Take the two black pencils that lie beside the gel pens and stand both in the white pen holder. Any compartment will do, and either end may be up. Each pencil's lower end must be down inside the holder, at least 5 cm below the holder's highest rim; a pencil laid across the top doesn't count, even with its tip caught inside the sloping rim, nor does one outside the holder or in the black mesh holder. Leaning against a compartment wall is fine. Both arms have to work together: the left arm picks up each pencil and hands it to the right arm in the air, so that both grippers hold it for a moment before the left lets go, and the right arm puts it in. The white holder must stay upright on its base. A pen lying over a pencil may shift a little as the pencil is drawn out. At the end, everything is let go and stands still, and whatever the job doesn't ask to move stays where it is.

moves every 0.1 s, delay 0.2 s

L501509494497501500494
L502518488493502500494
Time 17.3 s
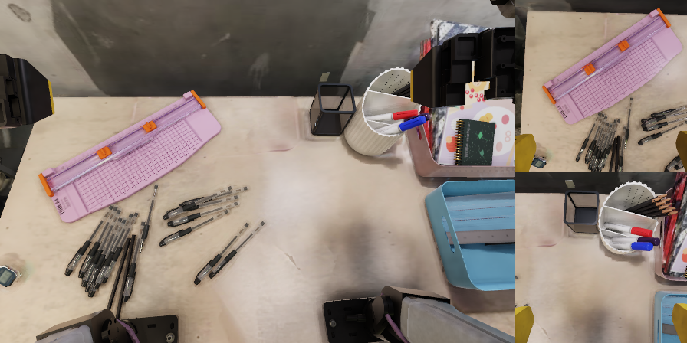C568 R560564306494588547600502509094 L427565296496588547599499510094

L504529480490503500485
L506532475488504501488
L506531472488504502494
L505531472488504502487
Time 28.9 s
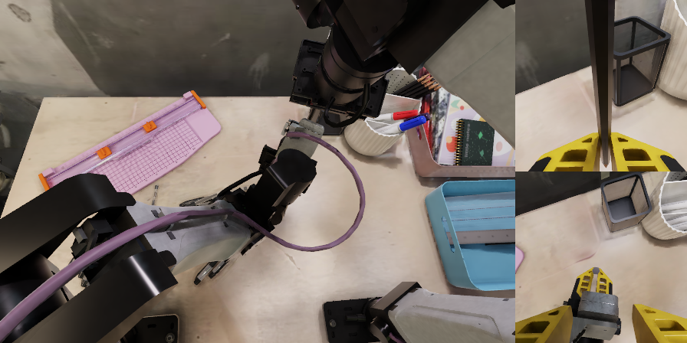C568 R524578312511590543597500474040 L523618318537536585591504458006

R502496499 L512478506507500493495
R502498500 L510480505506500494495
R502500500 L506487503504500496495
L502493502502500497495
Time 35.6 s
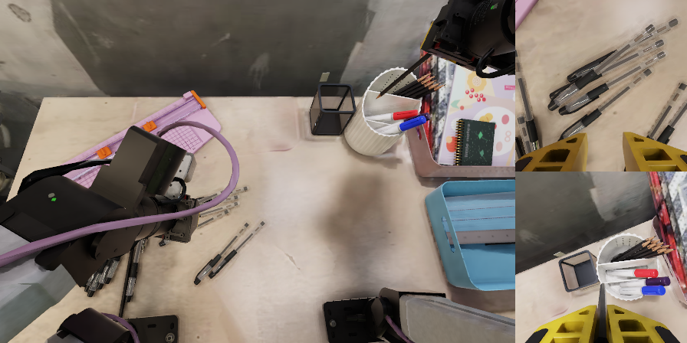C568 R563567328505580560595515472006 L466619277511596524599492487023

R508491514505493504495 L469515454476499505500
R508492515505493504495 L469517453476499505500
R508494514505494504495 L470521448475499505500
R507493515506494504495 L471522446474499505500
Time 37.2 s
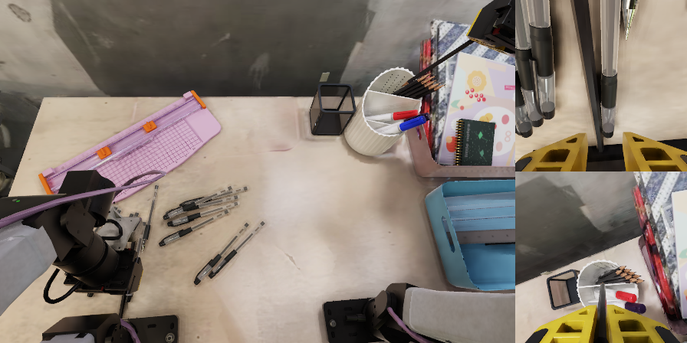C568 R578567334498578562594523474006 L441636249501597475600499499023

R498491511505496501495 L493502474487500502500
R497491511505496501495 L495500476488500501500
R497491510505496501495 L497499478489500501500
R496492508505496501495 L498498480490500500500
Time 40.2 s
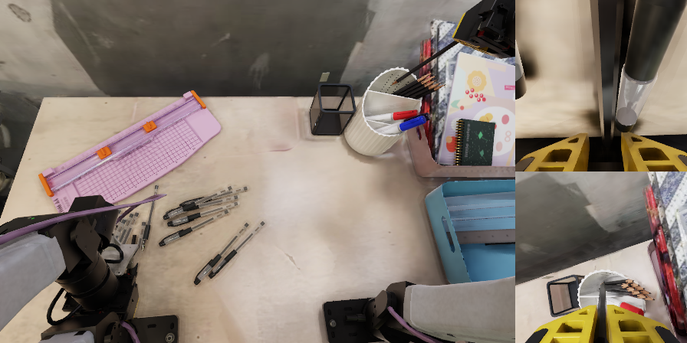C568 R578574340492579561594526479006 L440642236499592461600501502018

R495527507496500501495 L500505503501500500495
R496528506495500501495 L500505503
R495528506495500501495 L500505503502500500491
R494528505495499501495 L500505503502500500491
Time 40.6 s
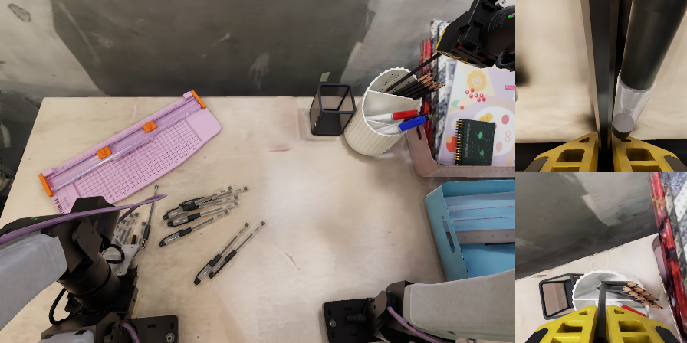C568 R577581342491581557594526479006 L440642236501592460600500502009

R494529505495499501495 L500505503502500500495
R494529504495499501495 L500505503502500500495
R495524504496500500495 L498502504504500500495
R495520502497500500495 L497499505506500500495
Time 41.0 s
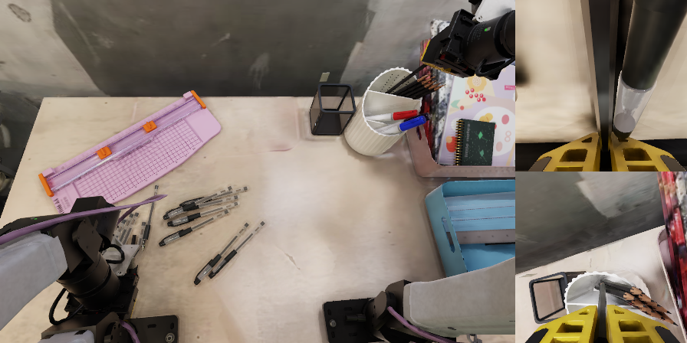C568 R576589343489584553594526479006 L440642236501592460600500502006

R497512501 L494495512510500500495
R498508500 L491492518512501500495
R498506500499501500519 L490490526512502500495
R498506499498501500519 L490489532511503500495
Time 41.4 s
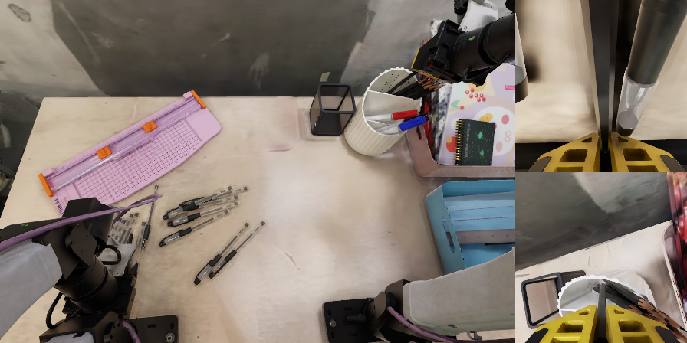C568 R575594344488585552594526480006 L439641237501594466600500504006

R498506498498501500514 L500484539512504500495
R498506498 L510480541514505499495
R498505498 L515480537513504498495
R499499497 L522477535513502496495
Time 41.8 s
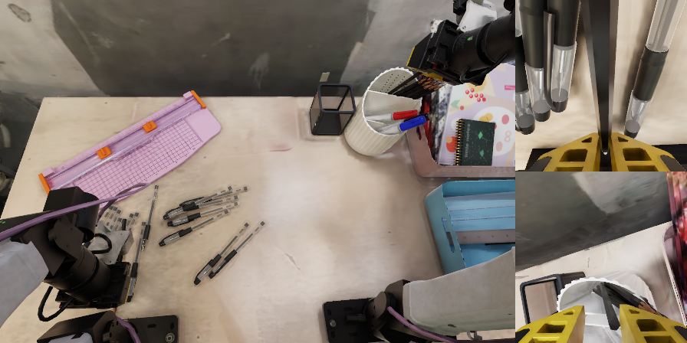C568 R575594345489585552594525479023 L438639245500597475600500502006

R501494497 L527475532512500495495
R501490495 L531472532512501495495
R501490495 L523478524509499495495
R502484493 L524479523510498495495
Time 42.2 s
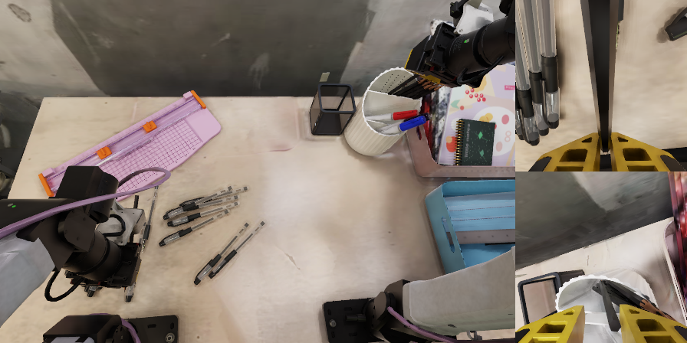C568 R574595344489586550594525478023 L445632256500599489600499494006

R503476491 L526478525510499495495
R503470489 L533474531513501494495
R502472491 L525478527511499494495
R499471488 L526481528512499494495
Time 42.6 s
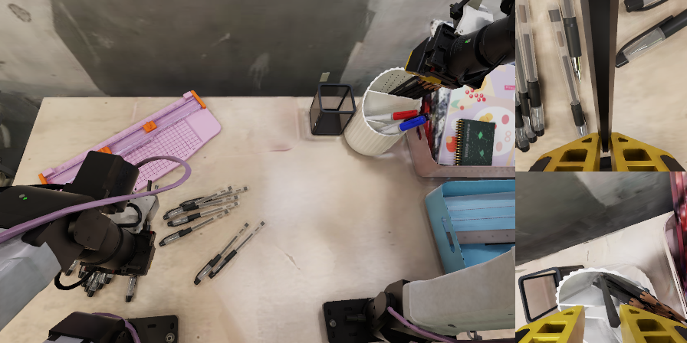C568 R574595343488587549594525478023 L451628261502600496600498491006

R497467484 L530482531514500494495
R495462482503500498500 L538478538518502494495
R497464486504500498500 L529481534515500494495
R491469485503500497505 L529482536516500494495
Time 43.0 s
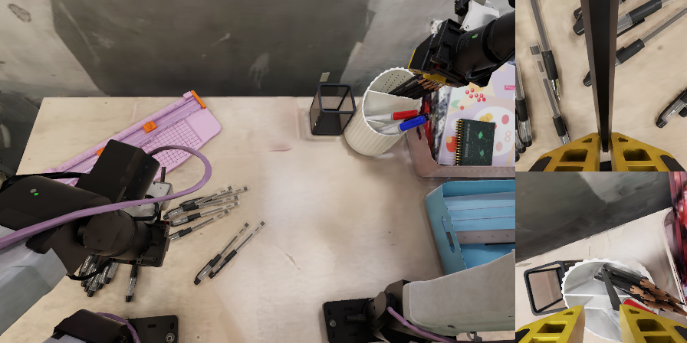C568 R573591340488587547594525477023 L460623266506600505599495487006

R482475483502500496505 L531483538518500494495
R476477480501500496500 L538482541520502494495
R473477478501501495500 L542481545523502493495
R475481476500503495500 L543481548525501493495
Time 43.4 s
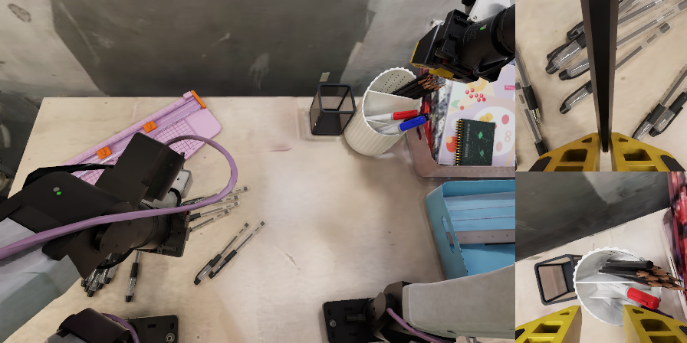C568 R569585338490587549595522479028 L468621272510598516598493482006

R478486477499503496500 L540481547524500493495
R478487477499504496500 L542480548525500492495
R478487477499504495500 L543480549526500492495
R480487478499504495500 L543479547526501492495
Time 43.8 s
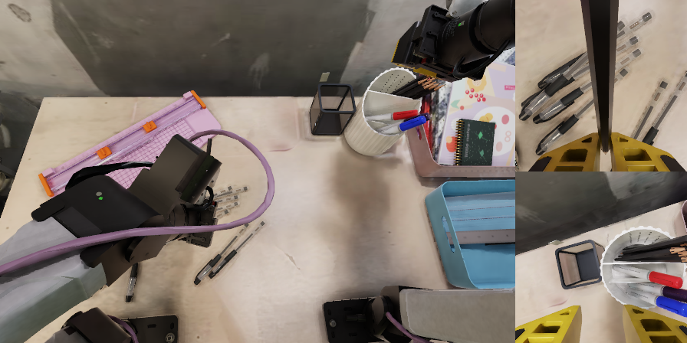C568 R560582333493587549596519480028 L477621279513595528597494477006

R480486477499504495506 L544478547526501491495
R481486476499505495506 L545478548527501491495
R482486477500505495500 L543478545525501491495
R481484477500505495500 L544477545526501490495
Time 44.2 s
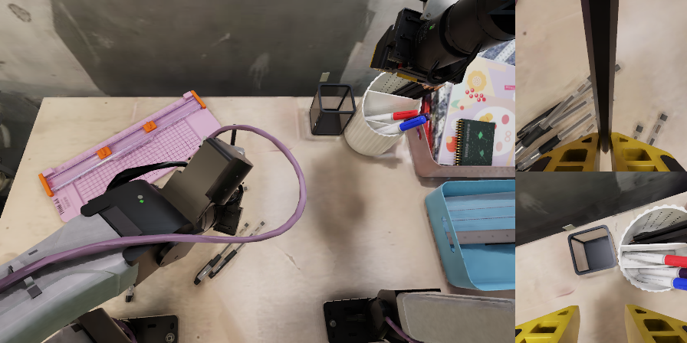C568 R551580329497588547597514480032 L488620288517588544596495472006

R482482478501505495500 L545475546527502490495
R484481480501505495500 L544475543526502490495
R484479480502505495500 L545475543526503491495
R484479480502506495500 L547473544527503490495
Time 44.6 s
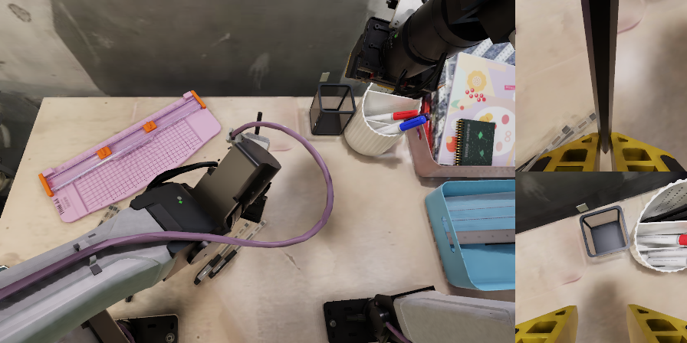C568 R541580324501590544597509479033 L499620297522579557595496469006

R486481481501506495500 L545471542527503490495
R487483482501506495506 L545467541527503490495
R491486485500506495506 L543463540526503489495
R492490486499505495500 L540462537524503489495
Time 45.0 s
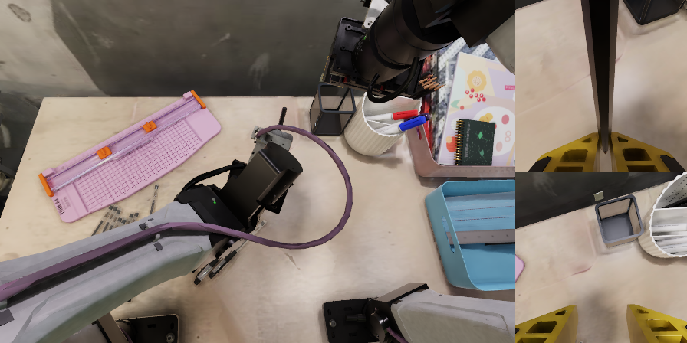C568 R532575319504589545598506479034 L508622304527569567593499464006

R495492488499505495500 L535464533522502490495
R498492489500504496500 L530466528519502491495
R500492491500504496500 L527468524517501492495
R502491493500504496500 L524470522516501492495
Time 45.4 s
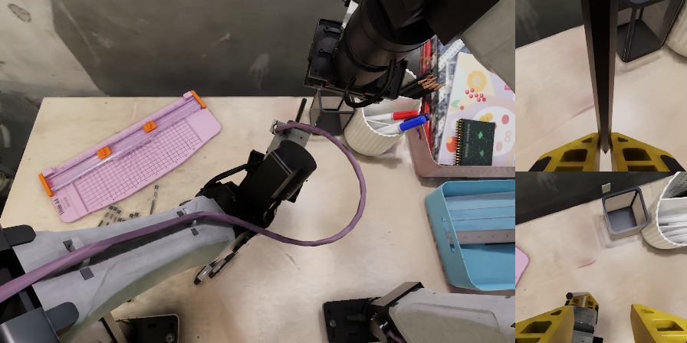C568 R527574315508589544597503477038 L517620311532558575592501461006

R502491494501503497500 L522472520514501493495
R502492494501503497500 L521473519513501493495
R502492494500502497500 L520473518513501493495
R502492494500502497500 L520474517513501493495
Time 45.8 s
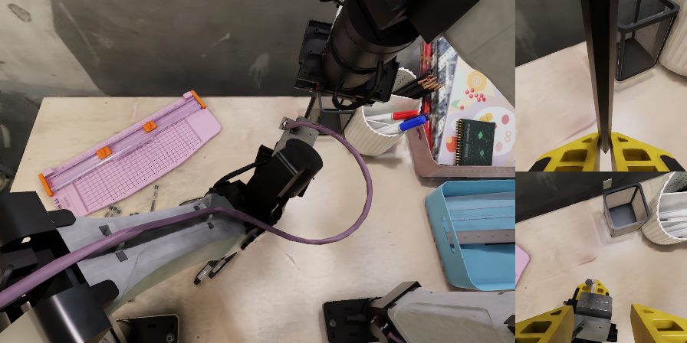C568 R525573314510589544597501475038 L520619314534552579591502459006

R503492496501502497500 L518475515512501494495
R505493496501502497500 L516476513510500494495
R506493497501502497500 L514475513509500494495
R507493497501502497500 L513475512509500494495
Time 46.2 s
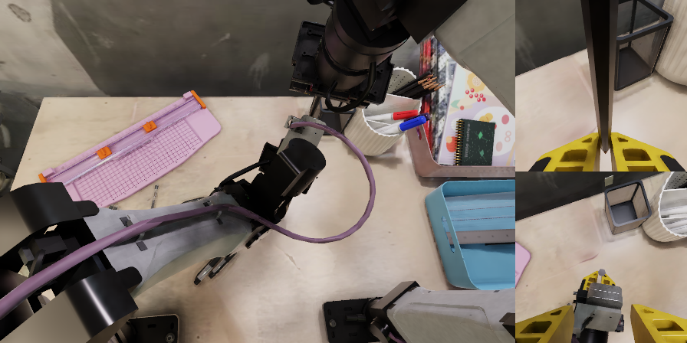C568 R523573313511589543597500475038 L523619316535548580591503458006

R507493498 L512477511508500494495
R506493498 L511478511508500494495
R505494498 L511479511508500495495
R504497498 L509481509507500495495
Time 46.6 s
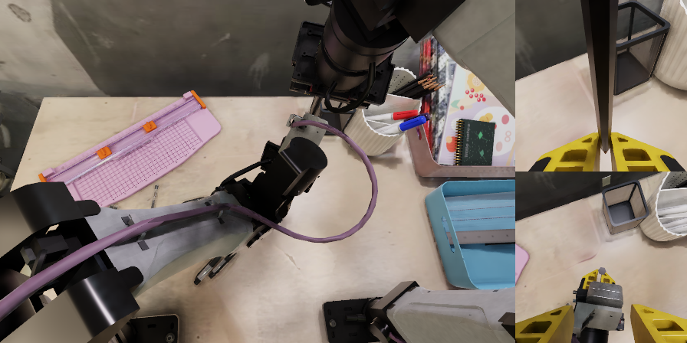C568 R523572313512589543597499474038 L524618317536547581591503458006

R502499499 L506486506505500496495
L503492503503500498495
L501497501
hold
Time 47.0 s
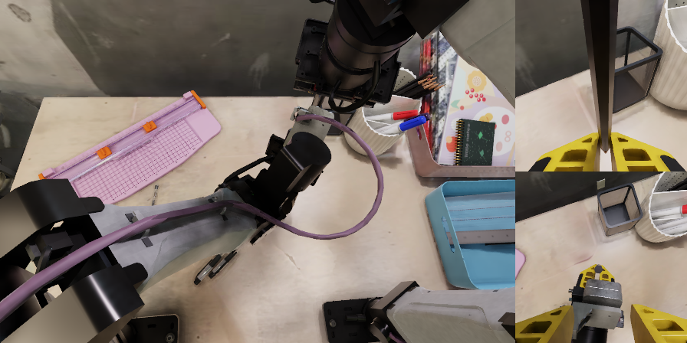C568 R525571312514589544596498473038 L526613319538540583591501458006

hold
L500502499
L500502499
hold
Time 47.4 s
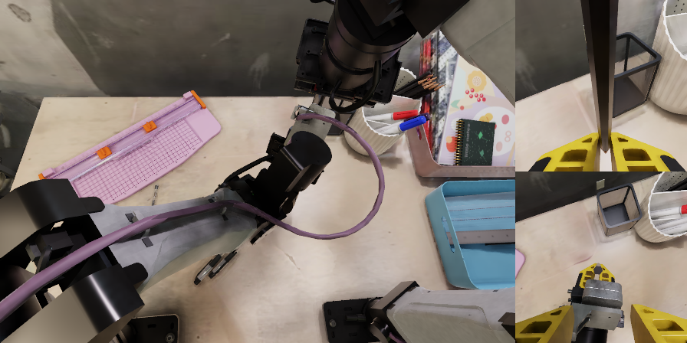C568 R525571312514589544596498473038 L526612319538539584591501458006

hold
R500504502
R501507504
R502515509
R503522512
R503526515
R503525517
R502524518501498502496
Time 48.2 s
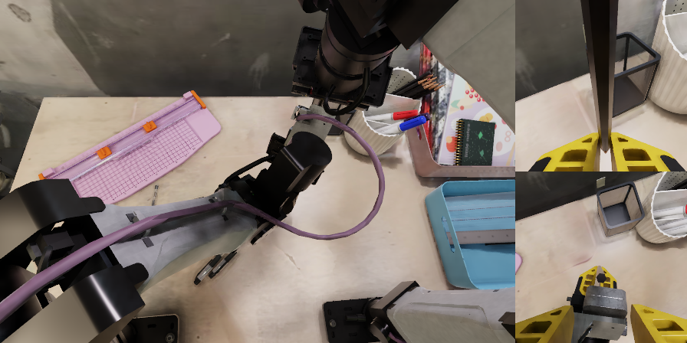C568 R525577314516589543596496473038 L526612319538539584591501458006

R501524518501498502500
R500519514501498503500
R499515511501498502500
R498511507500498502465
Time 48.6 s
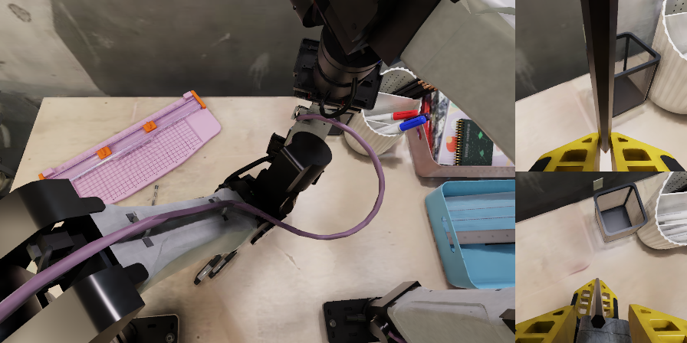C568 R526582318516589543596496472035 L526612319538539584591501458006

R499508505500498502465
R499507503499498501487
R501507502499498500495
R501506502499498500495
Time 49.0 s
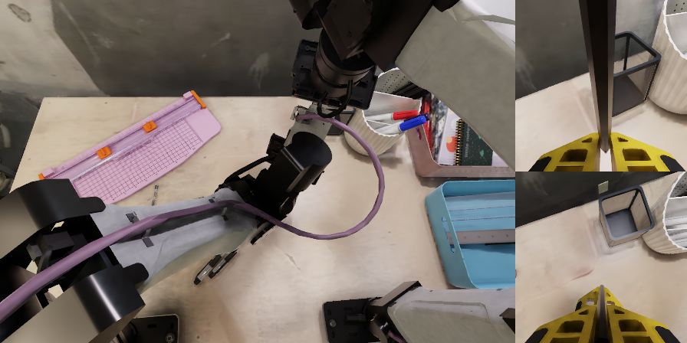C568 R526584320514588545596498473006 L526613319538540584591500459006

R501506502499498500495
R501505502
R501504501 L501497500
R501502501 L501496501
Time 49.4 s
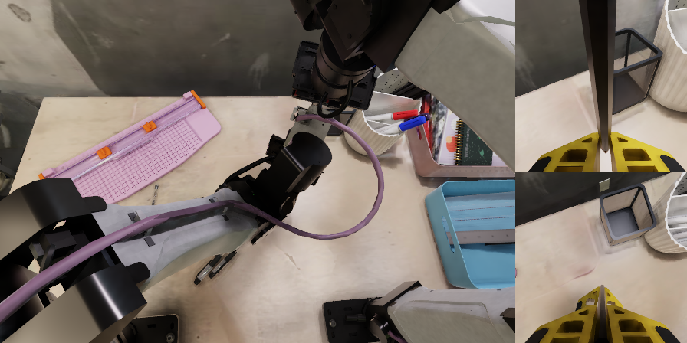C568 R526585320513589544596499473006 L526614319537541583591501459006

L502495501
L502494500
L502494500
R502500500 L502494500502501499519
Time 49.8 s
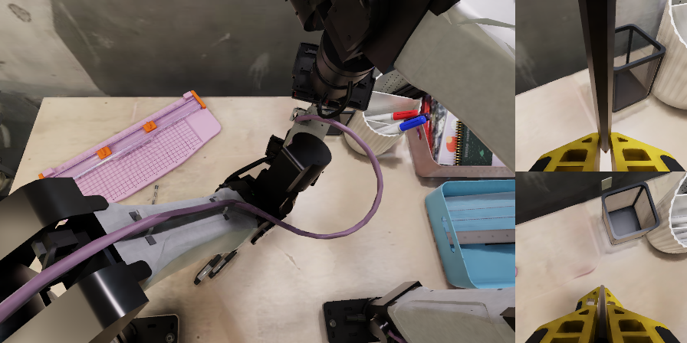C568 R526586321512589544597500474006 L525614319537541583591501459006

R502500500 L502494500502501499519
R502500500 L502495500501500498514
R500498499 L500497501499499497500
R499498499500503502495 L499499501499499497500
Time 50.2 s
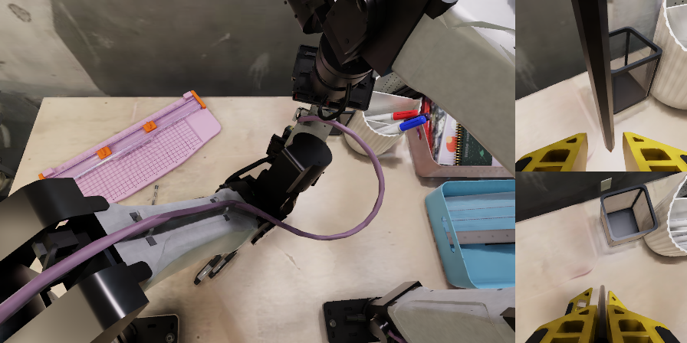C568 R526586321514589544597497476006 L526613319537540584590504458023

R499498499500503502495 L499499500498499497500
R499498499500502502495 L496497496499499497500
R499498499 L493496492
R507491501501501502495 L486494485
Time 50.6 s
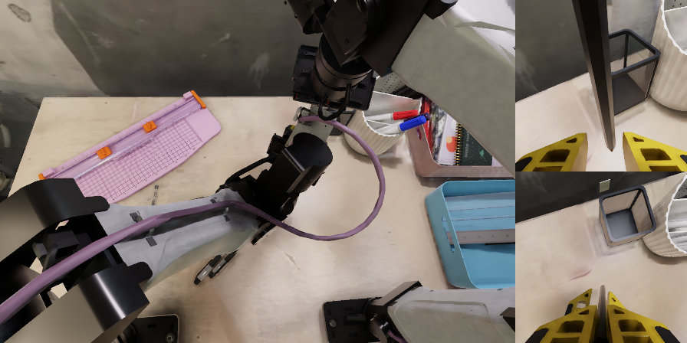C568 R526586321514589544597497475006 L526613319538539584591503458023

R516484504503500502495 L480497479
R525475507506499503495 L479500477497499501506
R530468508508497503495 L481502479497499502506
R529462508510495504495 L481506481497499503500
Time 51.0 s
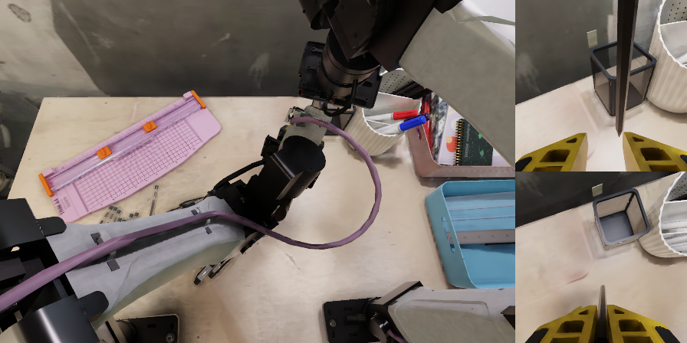C568 R530586322515588544596497472006 L523608316539537584591501458024

R527460509511494504495 L479510481496498504500
R526461510511493504495 L478512481496498505500
R525463511511493503495 L478510482496498505500
R526464513511492503495 L478509481496498505505
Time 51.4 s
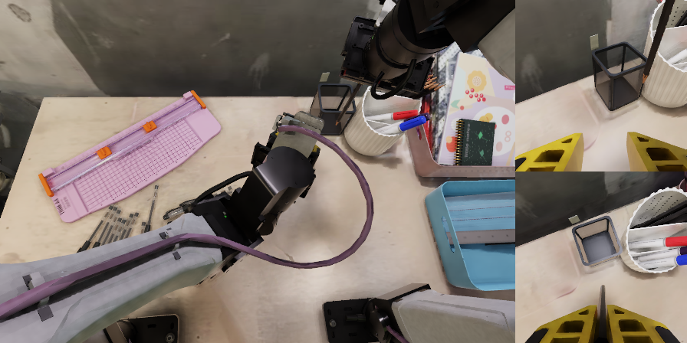C568 R542577325515586550595501470006 L520604310541535584590499457029

R526465514511492503495 L477510481496497505505
R523468513510492503495 L478512482496497505500
R523473515510491503495 L477513481496497505500
R523479517509491503495 L476513480496497505500
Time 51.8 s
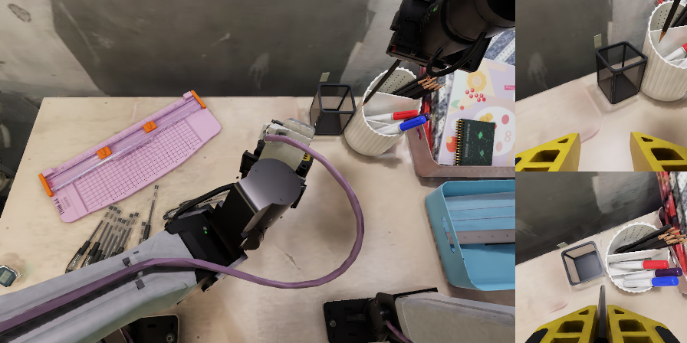C568 R555568329513582556595506470006 L515601304541534584590499456033

R518484517507491503495 L478513482496498505500
R514489518506491503495 L479512484496498505505
R509494519505491502495 L481514487496497506505
R507498518504492502495 L482516487495497507500
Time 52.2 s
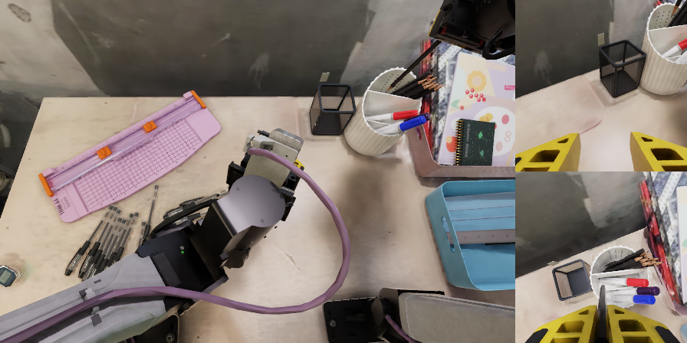C568 R565564331511579560595509471006 L511598300542534584590498456034

R507497517504493502495 L483518488495498507500
R505494515505494502495 L484519490495498506500
R503493514505494501495 L485519491495498506500
R502493513505494501495 L487519492496498506500
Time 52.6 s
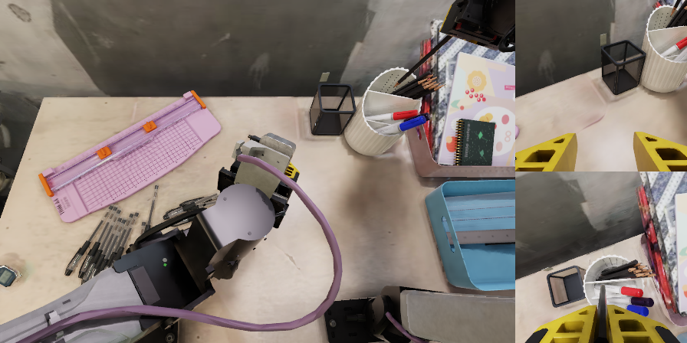C568 R569566334508580560596511473006 L508597297541534584590498457037

R502493513505495501495 L487518492496498506500
R503494513505495501495 L487518492496498506500
R503494513505495501495 L487517492496497506500
R501493512505495501495 L489517494496497505500
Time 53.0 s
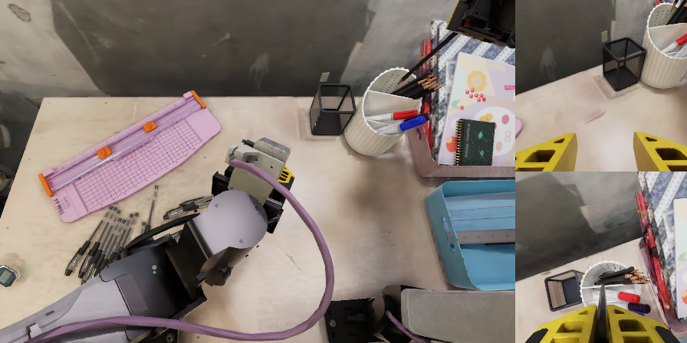C568 R572566336507580560596511474006 L506596295541535584590498456037

R498493510505495501495 L490519496496497506500
R496493509505496501495 L490520497496497506500
R496493508504496501495 L491519497496498506500
R496493508504496500495 L491519497496498505500
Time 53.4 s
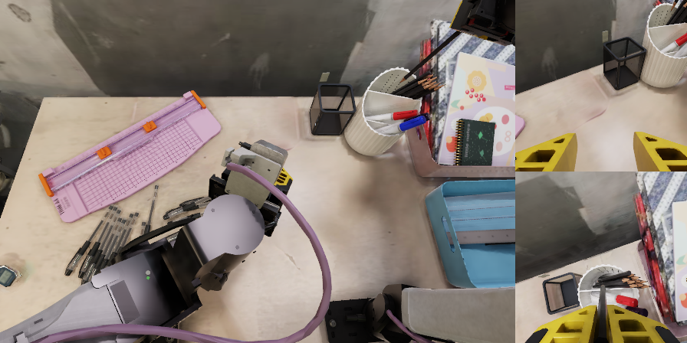C568 R573566337506579561596512475006 L506596294541535584590498457037

R496493508504496500495 L492518497497498505500
R497494507504497500495 L493515498497498504500
R498496505503497500495 L496509499498499503500
R498498503 L498504500
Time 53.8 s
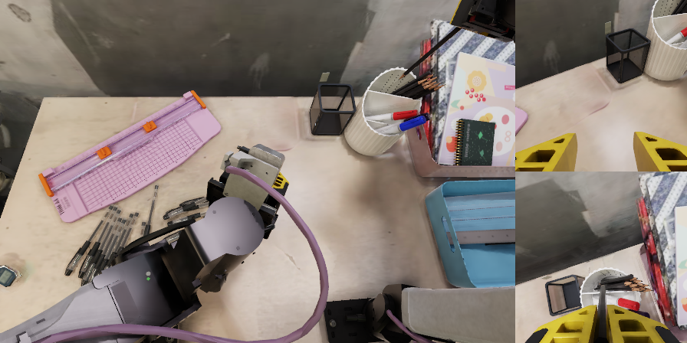C568 R573565338505578563597513477006 L504600293539538584591501458037

L499502500
hold
hold
hold
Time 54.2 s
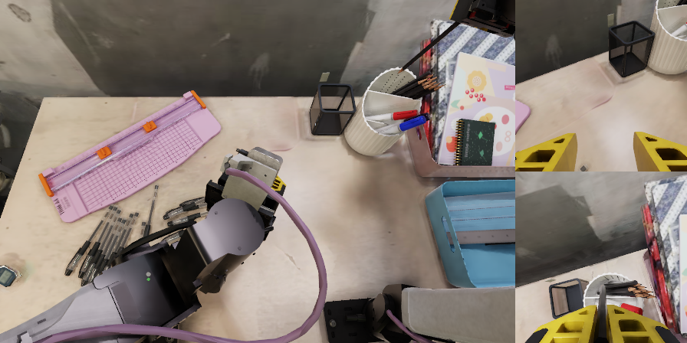C568 R572564339503577564597513479006 L503601293538539584591501458037

hold
R500505500498501501495
R500508501
R500514504497500501495
R499520505496500501495
R499525506494500501495
R498529506493500502495
